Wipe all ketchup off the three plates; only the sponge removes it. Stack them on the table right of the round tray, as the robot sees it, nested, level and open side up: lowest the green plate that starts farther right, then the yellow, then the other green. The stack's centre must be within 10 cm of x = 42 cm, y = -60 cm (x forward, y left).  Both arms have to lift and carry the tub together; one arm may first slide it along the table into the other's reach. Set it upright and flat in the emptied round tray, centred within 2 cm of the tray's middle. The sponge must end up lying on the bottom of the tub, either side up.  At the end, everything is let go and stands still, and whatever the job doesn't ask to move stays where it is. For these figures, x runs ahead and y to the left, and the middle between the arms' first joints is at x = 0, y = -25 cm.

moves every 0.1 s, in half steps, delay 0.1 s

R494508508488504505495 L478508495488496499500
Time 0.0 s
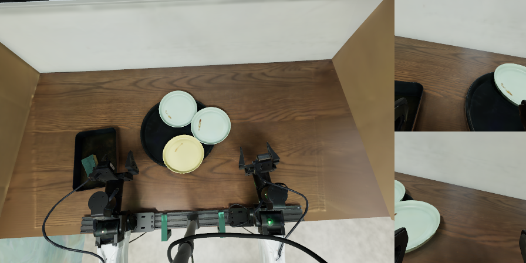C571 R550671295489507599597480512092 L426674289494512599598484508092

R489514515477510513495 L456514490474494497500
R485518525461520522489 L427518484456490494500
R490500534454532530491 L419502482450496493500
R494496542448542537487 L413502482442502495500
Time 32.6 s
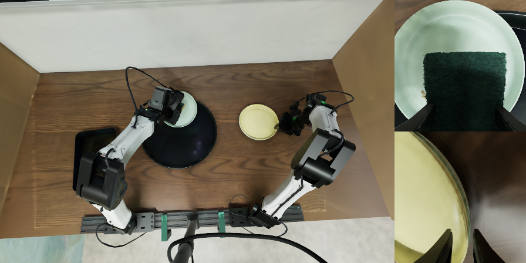C571 R591711325470595513585533459023 L474695342523583550586506450042

R504478496498502498508
R508458494498500498505
R512418497500500498509
R520378507506500494508
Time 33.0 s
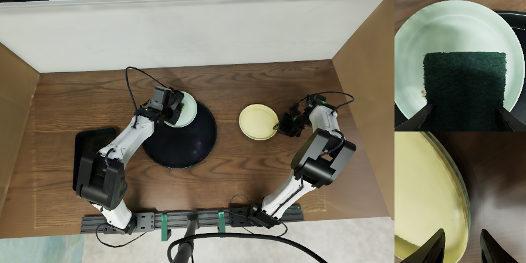C571 R590709322467594508584533456034 L474695342523583550586506450042

R473386527514498491505
R422408540521494489500
R376436542518494493500
R344462536512494497500
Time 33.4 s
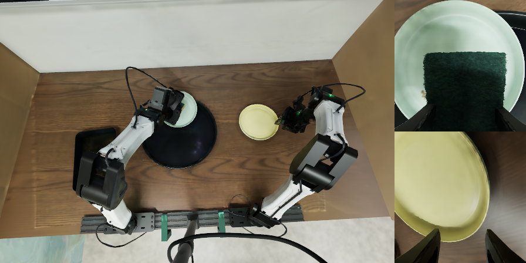C571 R582697326470595513586533461038 L474695342523583550586506450042

R340476530508498500500
R344478528508500500500
R348474528508502500500
R348474526508502500500
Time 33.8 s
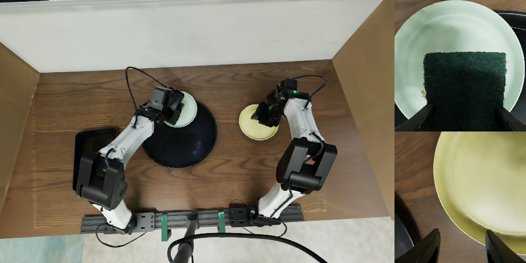C571 R556697332469594515588534468038 L474695342523583550586506450042

R350474526508504498500
R352476527508504498500
R356476529508504496500
R360478535510504497500
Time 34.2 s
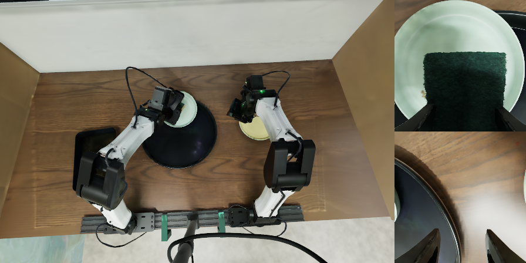C571 R530696335466593516589537472038 L474695342523583550586506450042

R360482545512504495500
R360490543510506495500
R378502540510506495500
R396508537510506495500
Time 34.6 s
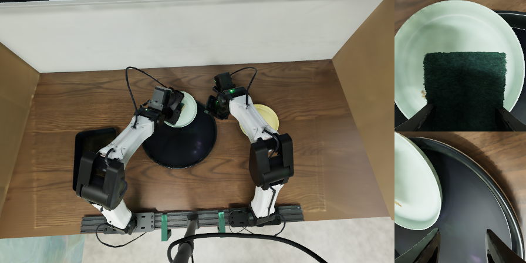C571 R506697340466592519589538477038 L474695342523583550586506450042

R428510530508506494500
R449508525508506494500
R471498521508506496500
R483488519510504497500
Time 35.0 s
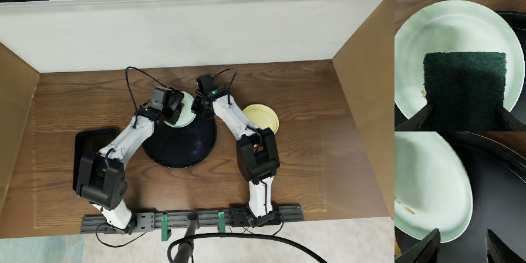C571 R497701342467592520589538476038 L474695342523583550586506450042

R489484517510504497500
R489484515508502496500
R491484514508502494500
R489484511508502494500
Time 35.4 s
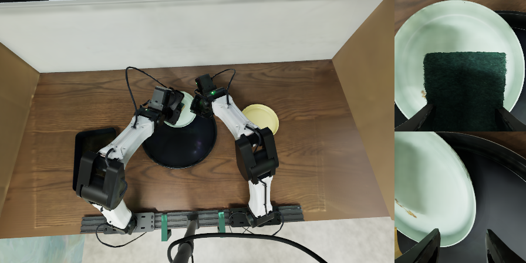C571 R497700343467592522589538475038 L474695342523583550586506450042

R492488510506500496500
R496492506
R500496504
hold
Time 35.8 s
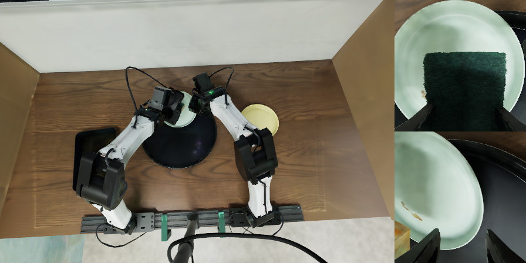C571 R496699344468592524590537476038 L474695342523583550586506450042

hold
hold
hold
R502518496 L498520504
R504534494500500502500 L498538508
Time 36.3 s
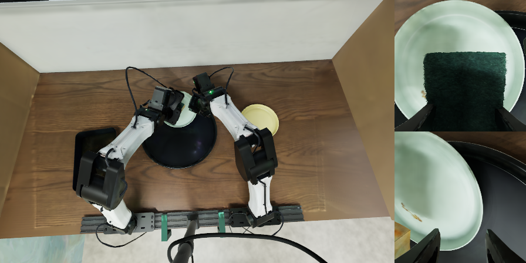C571 R496699345468592525590537476038 L474695342523583550586506450042

R508560490 L498550508
R515584479494500502500 L492560502
R511580483492500502494 L490550494494498502490
R507570484492500502494 L489540487494498502490
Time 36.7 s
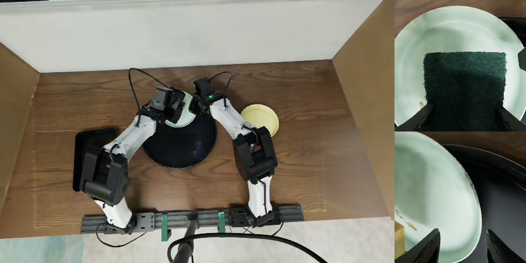C571 R495707345467590527589539477036 L475699345524582552586506450042

R503552490492500502495 L489530487494498502490
R502542492494500502500 L489526487
R502530492 L489526487
R505520490 L489526489
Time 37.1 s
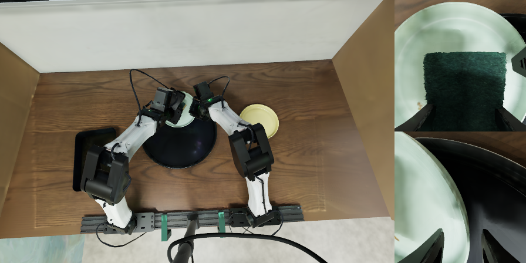C571 R495713346467591527589539477032 L475700344524582551586506450042

R505514488 L488522491
R505514488 L492514496
R505514488 L496508498
R505514488
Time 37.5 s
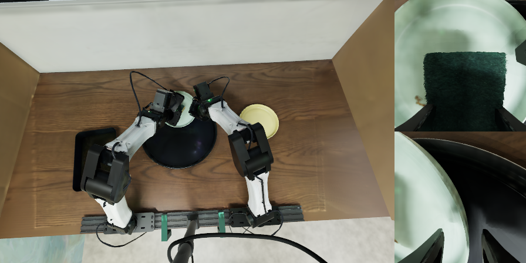C571 R495713346467591527589539477032 L474703343523584550587506450042

R505512488
R502508492
R500502496
hold
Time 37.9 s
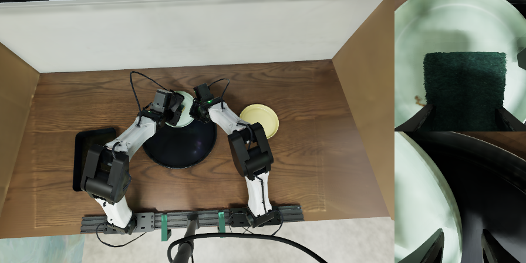C571 R495715344467591525589539477032 L474703343523584550587506450042

hold
hold
hold
R500500500500500500468 L504522500
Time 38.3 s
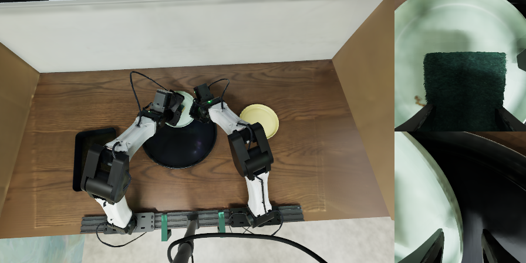C571 R495715344466591525589539477032 L474703343523584550587506450042

R500498500500500500468 L508544500
R500498500500500500491 L508560498
L506564496
L496538502498510502490
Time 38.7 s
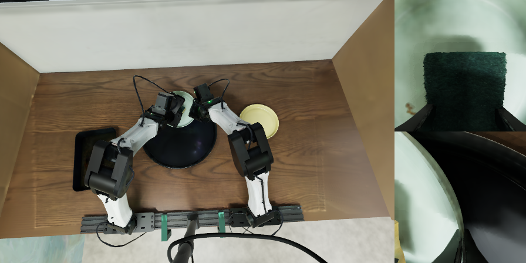C571 R495715344466591525589540476002 L474712344523583550587506451042

L484518505500522504490
L475506511504536506490
L471504519505546510490
L473504529507554514490
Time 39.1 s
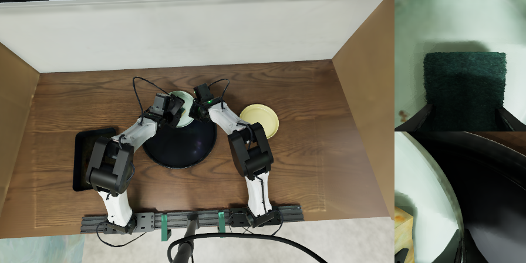C571 R495715344466591525589540476002 L472712345530583548580506440042

L478504535507558518490
L486502539509560520490
L490498546511562521490
L492496546513554517490
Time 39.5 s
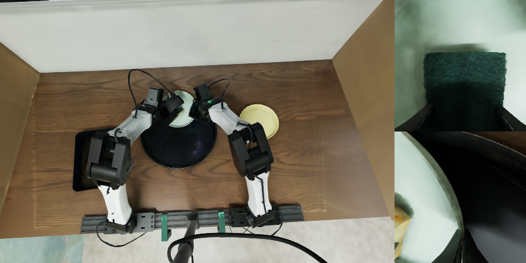C571 R495715344466591525589540476002 L471712348537585537560509421042

L494498544513546513490
L493504516510518508490
L492500496506494502490
L493504480502472498490
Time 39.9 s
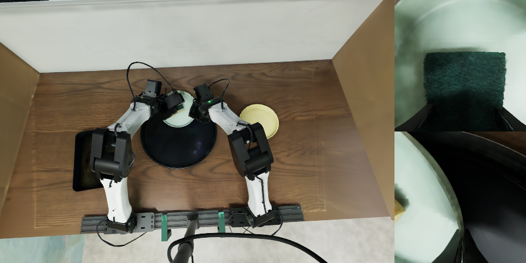C571 R495715344466591525589540476002 L471711352540584537549515414042

L496506468496456494490
L500506456488448493490
L509506448484444491490
L508460460484456493490
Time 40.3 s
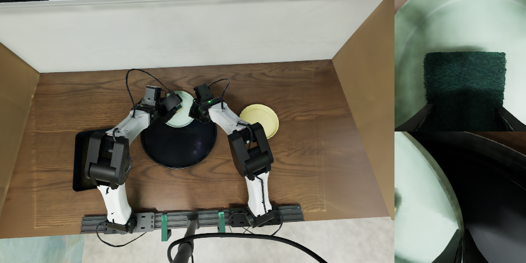C571 R495714344466591525589540476002 L469711349533582547567515428042

L503412476486468495490
L471382475492468496490
R502498506 L443356485506462494490
R502498506 L408374467510458495490
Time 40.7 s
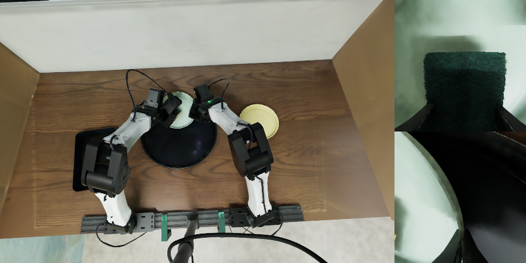C571 R495715343465591523589540478002 L467703341526587541578506438042

R502498506 L377416446506456494490
R502498506 L377460432498462498490
R502498506 L393478433496468498490
R502498506 L426474450498478498490
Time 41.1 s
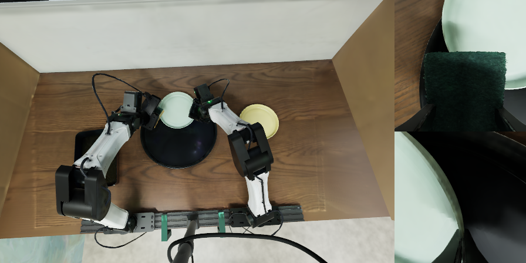C571 R495715343465591523589540477002 L446696332517587547590505457042

R502498506 L450470463502486498490
R502498504 L477470483504494498490
R502498504 L493474490
L500476494
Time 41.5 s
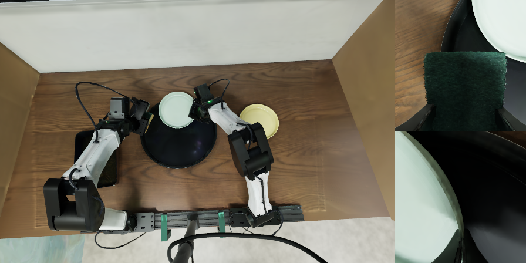C571 R495715344466591524589540477002 L440695328514587547593505463042

L502476494
L502476494
L502476494
L502478496
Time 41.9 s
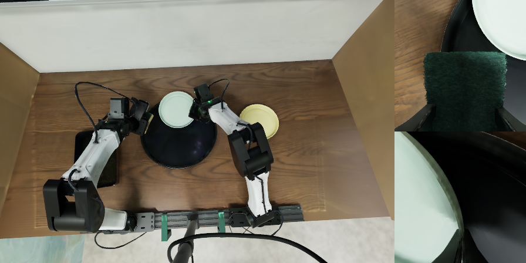C571 R495715344466591524589540477002 L440693328514587547593505463042

L502486498
L502496498
hold
hold
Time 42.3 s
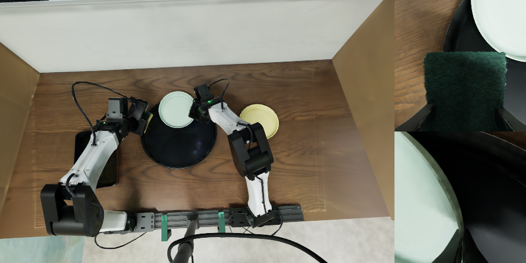C571 R495715344466591524589540477002 L440692328514586548593505463042

R500476502 L483500487500496500490
R500452502498502498498 L463502476498492500490
R502406502 L434502457498484500490
R500368504500504502498 L417502446498482500490
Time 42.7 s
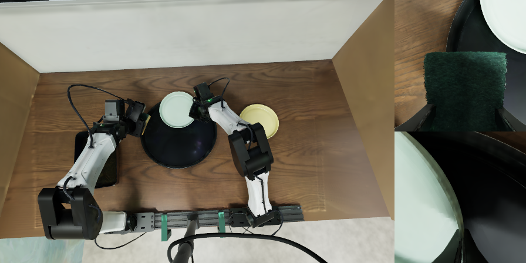C571 R496712343470593520590535474002 L434692324513587548595504468042

R542370500502504508498 L397504431496478500490
R586384494505504510498 L390504426496478500490
R631426481501504510498 L386504424494480500490
R648466463496500508498 L388506424496480500490
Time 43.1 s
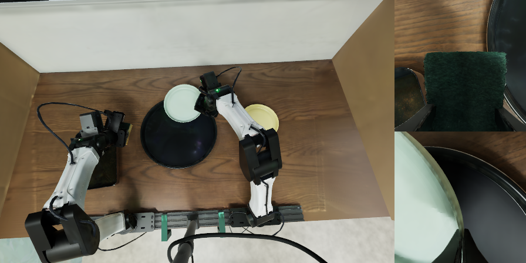C571 R510695344473593524588534468002 L415692311505588546599502486042

R643492449490496507498 L388506424496482500490
R635498445490492509498 L390508422496484500490
R631490449494490510498 L397528431496482500490
R631486451497488512498 L409552437496482500490
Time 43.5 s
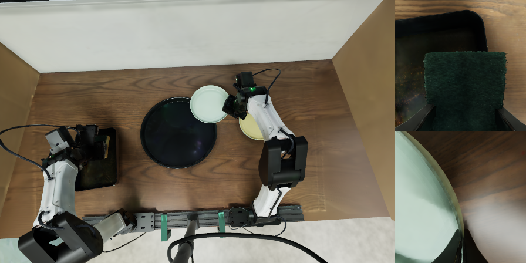C571 R539697338476595519587530460002 L394693297498590544600501504042

R629484452499488512498 L446578461494484500490
R627486452499488512498 L475596483494488498490
R626488454499488512498 L500590492492492496490
R626486460501488510498 L502574492490492495490
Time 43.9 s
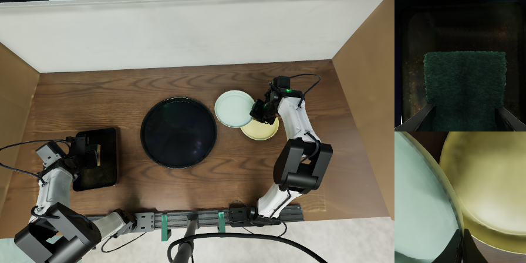C571 R566697331476596515585528456002 L387705292494590544599501512042

R626490472503488510498 L500556496492494498490
R625502480503490510498 L498548500494496500490
R583540486501490512498 L502538496
R544566494501490512498 L502526496
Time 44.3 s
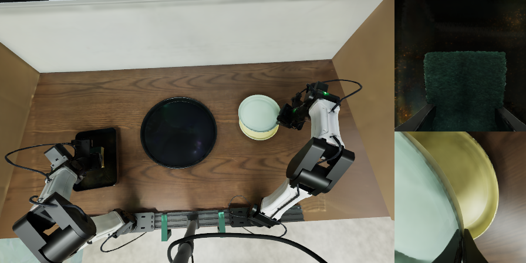C571 R591697325476596513584527454002 L387711292493590543599500515042

R504566500501490512498 L500518498
R484558499499490512498 L498514502
R474550493497492514498 L500516502
R474548493497494514498 L500516502
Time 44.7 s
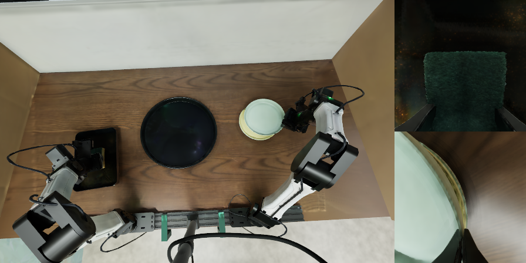C571 R594705326476596514586527457002 L387712291493590542599500515042

R474538491497496514498 L498512500
R474526491497496514498 L500506500
R474518493499496514498
R476516493499496512498
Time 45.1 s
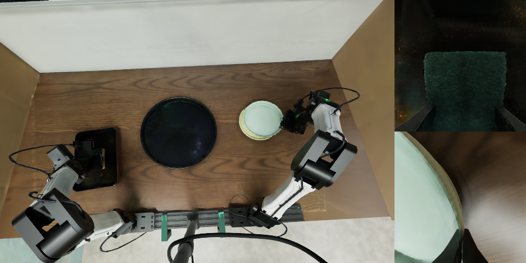C571 R594708326476596513586527457002 L387713291493591540599500516042

R474516493499496514498
R474514493499496514498
R478510497499498512498
R482508497499498510498
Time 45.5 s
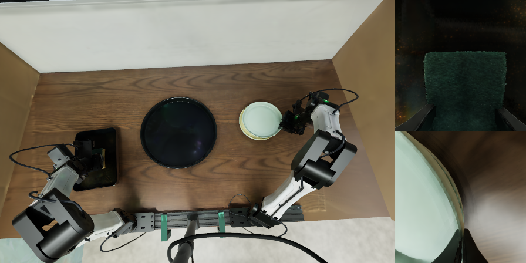C571 R593709325473596512586529458002 L387713291493591540599500516042

R488504499500498506498
R492502500
R496500500
hold
